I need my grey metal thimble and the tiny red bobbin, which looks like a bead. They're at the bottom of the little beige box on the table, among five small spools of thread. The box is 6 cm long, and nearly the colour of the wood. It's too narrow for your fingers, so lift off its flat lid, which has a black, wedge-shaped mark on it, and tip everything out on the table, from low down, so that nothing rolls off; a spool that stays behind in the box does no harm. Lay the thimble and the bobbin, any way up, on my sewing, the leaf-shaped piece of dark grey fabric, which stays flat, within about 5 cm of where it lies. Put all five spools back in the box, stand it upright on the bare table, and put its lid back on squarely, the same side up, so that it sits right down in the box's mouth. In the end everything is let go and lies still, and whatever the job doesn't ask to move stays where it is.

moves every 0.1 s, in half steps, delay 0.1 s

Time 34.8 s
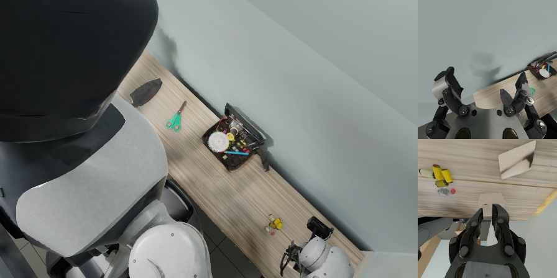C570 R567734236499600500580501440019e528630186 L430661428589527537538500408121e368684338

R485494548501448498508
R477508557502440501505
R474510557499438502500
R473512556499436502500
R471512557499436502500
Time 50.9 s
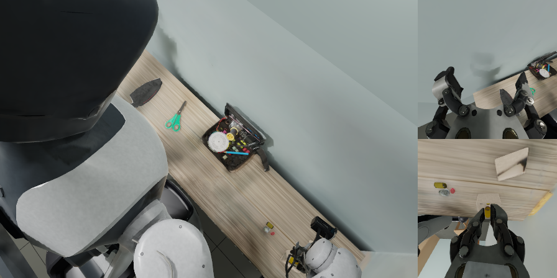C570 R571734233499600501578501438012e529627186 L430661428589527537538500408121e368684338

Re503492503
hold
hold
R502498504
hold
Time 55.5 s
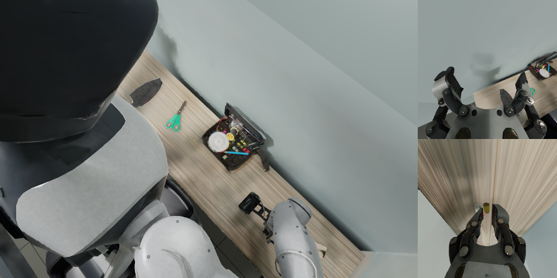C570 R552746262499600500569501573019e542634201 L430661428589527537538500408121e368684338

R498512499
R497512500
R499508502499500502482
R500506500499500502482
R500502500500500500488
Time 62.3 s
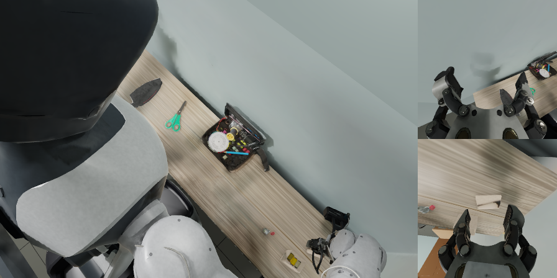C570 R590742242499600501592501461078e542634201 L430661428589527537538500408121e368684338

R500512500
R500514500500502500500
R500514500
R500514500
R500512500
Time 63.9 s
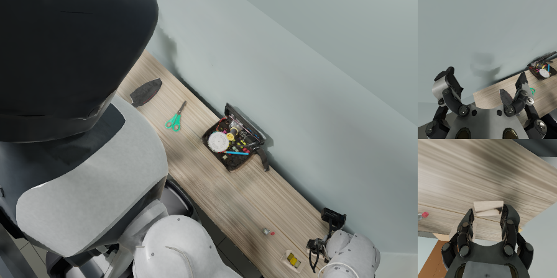C570 R589747241498600500592501460061e542635202 L430661428589527537538500408121e368684338

R497420500501506498490
R489416498503510497490
R464446487501520498490
R443478480503530500490
R431496472502528501490
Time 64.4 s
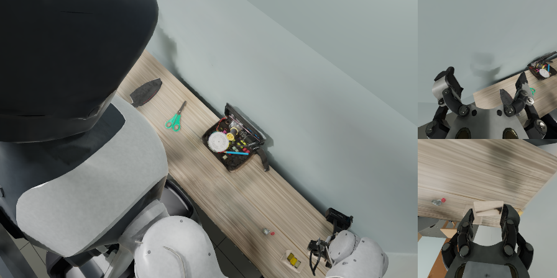C570 R583733240500600501585501448061e536629193 L430661428589527537538500408121e368684338

R430502468500526500490
R436504473500516500490
R439506476
R463504484
R487500491
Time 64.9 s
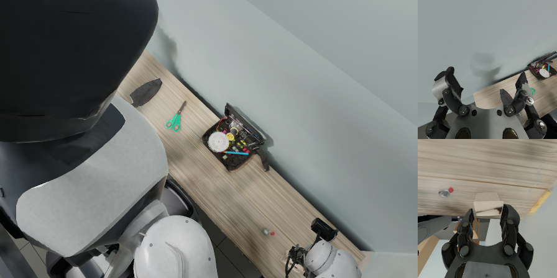C570 R568734234499600501579501438061e529625186 L430661428589527537538500408121e368684338

hold
hold
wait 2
R502504501500496500490
R503510503500494500490
R502510501
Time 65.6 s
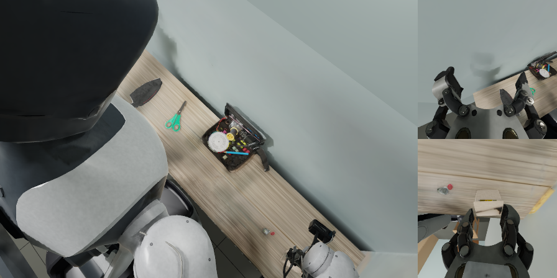C570 R569734234500600501580501440061e529624186 L430661428589527537538500408121e368684338

R498508499
R500506497
R501506498
R500508500
R499508502
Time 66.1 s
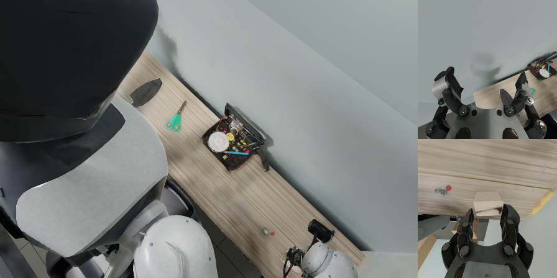C570 R569736234499600501580501440061e529625186 L430661428589527537538500408121e368684338

R498506499
R500506497
R500506497
R500504500
R500500500
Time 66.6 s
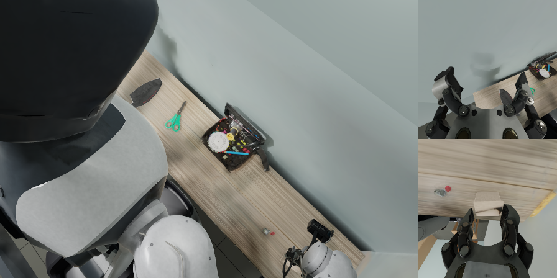C570 R569737234499600501580501440061e530625187 L430661428589527537538500408121e368684338

hold
R500498500
R500496500
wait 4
R502500501
R500502500
R500504500
R500506500
R500504500
R498504499
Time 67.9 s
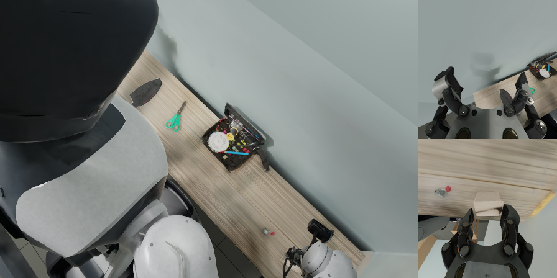C570 R569737234500600501580501440061e530625187 L430661428589527537538500408121e368684338

R497504497
R497504497
R497504497
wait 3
R498502499500500500518
R498502499500500500518
R495478503500496500514
R493452508500492500500
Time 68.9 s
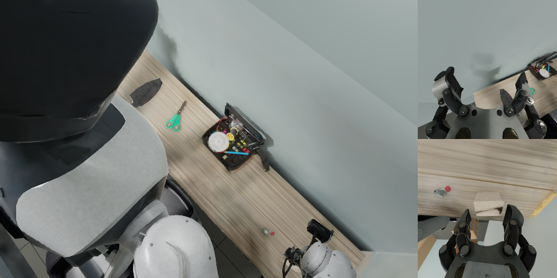C570 R568736233499600500581501441077e529625186 L430661428589527537538500408121e368684338

R496460517501472498460
R496482520503454497460
R487498524501448498460
R485504527500446500478
R484508531502444501490
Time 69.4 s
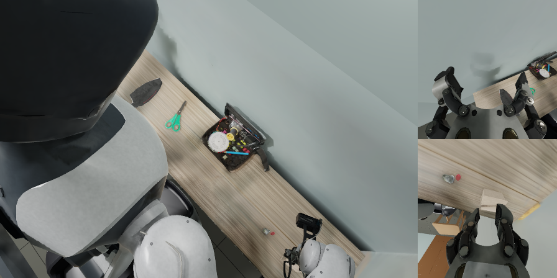C570 R566732237499600500597501475027e528624186 L430661428589527537538500408121e368684338

R484508531502444501500
R482508530500444500500
R482508530500444500500
R482510530502444501500
R482510530502444501500
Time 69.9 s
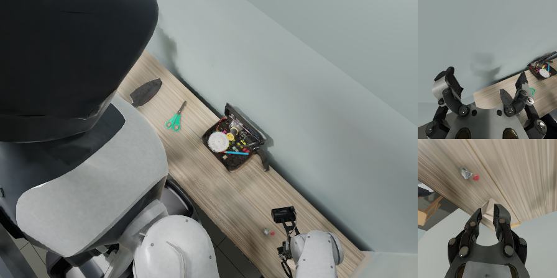C570 R562734244499600500596501526026e531626188 L430661428589527537538500408121e368684338

R482510527500444500500
R481510525500444500500
R482512524502446501500
R482514524502450501500
R478522529499460502500
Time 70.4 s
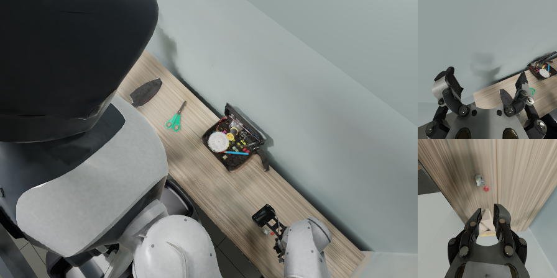C570 R559737250500600500572500569026e534628191 L430661428589527537538500408121e368684338

R473530535499470502500
R482520524502484501500
R491508508
R500500500
hold
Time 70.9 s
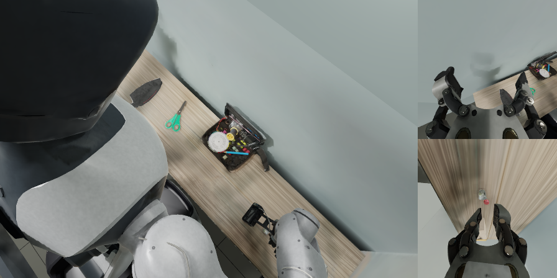C570 R555741254499600500563500578026e537631194 L430661428589527537538500408121e368684338

hold
R498504499
R498510499
R497512497
R497512497
R496514499
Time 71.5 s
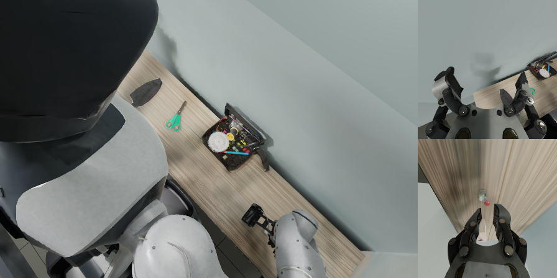C570 R555743254499600500563500578026e538631195 L430661428589527537538500408121e368684338

R497510500
R497510500
R500510500
R500512500
R500514500
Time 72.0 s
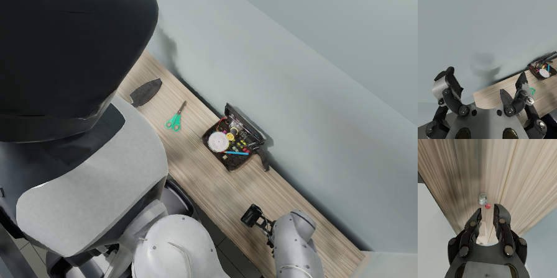C570 R555746254499600500563500578026e538632196 L430661428589527537538500408121e368684338

R500514500
R498512499
R500506500499500502475
R500504500499500502475
R500502503500500500487
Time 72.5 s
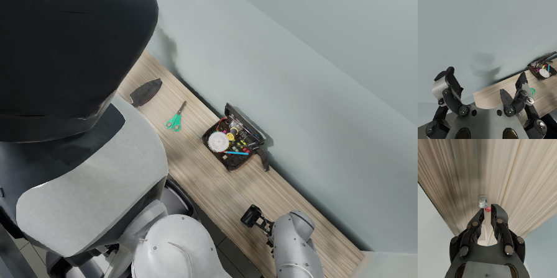C570 R555748253499600499563501578011e539633196 L430661428589527537538500408121e368684338

R502500501500500500491
R500500503500500500491
R502500501500500500491
R495466509
R488432516
R476436540509500505491
R464460554512502508491
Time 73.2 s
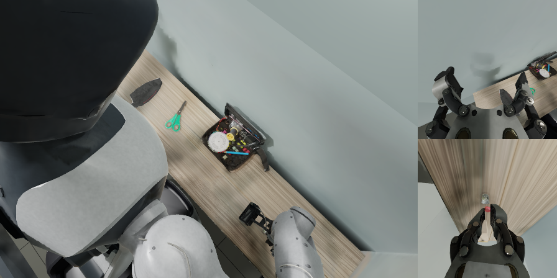C570 R550739258496600501563502578011e538631195 L430661428589527537538500408121e368684338

R456474557512502510491
R472482542509500505491
R472484542509500505491
R462482549509502508491
R453478560511500512491
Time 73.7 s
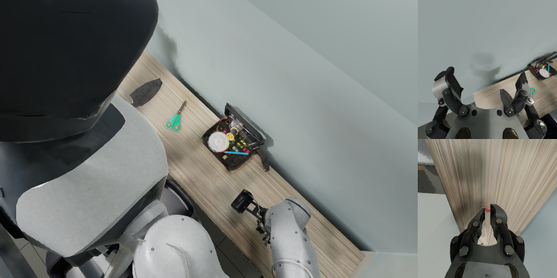C570 R541735267489599508565501576011e539632196 L430661428589527537538500408121e368684338

R469484542508500507491
R470486543509500505491
R460486552509500508491
R450482560509500511491
R468486543508500507491
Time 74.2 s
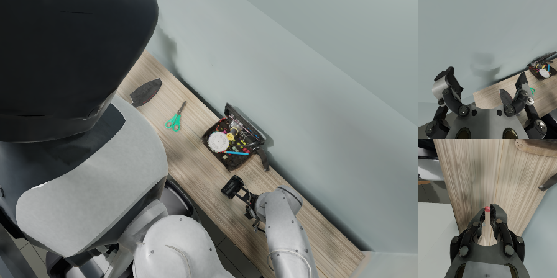C570 R531732279481597515565501576011e541634200 L430661428589527537538500408121e368684338

R469490542508500507491
R460490550509502508491
R449488559509500508491
R465492541506498505491e506524518
R463494542506498505491e506528521
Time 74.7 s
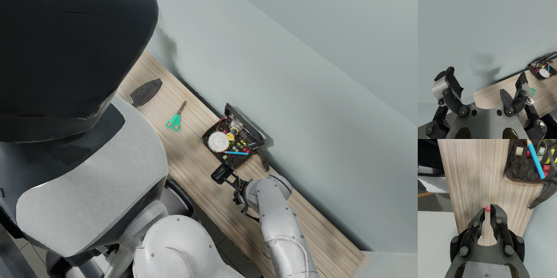C570 R522730290476595521566500575011e544638206 L430661428589527537538500408121e368684338

R454496547506502508491
R443496556508500509491
R463496539506498505491
R463496539505500504491
R457498550506502505491
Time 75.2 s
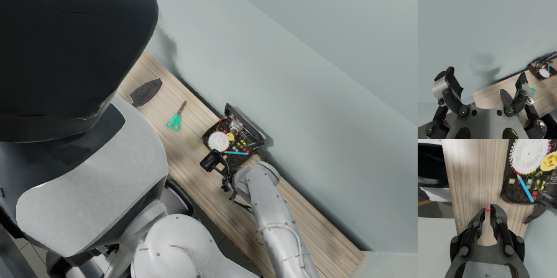C570 R513729300471592526567500574011e546644213 L430661428589527537538500408121e368684338

R445496558508500509491
R463498539505498507491
R463498539505500504491
R457498550506502505491e497540537
R445496558508500509491e495546543
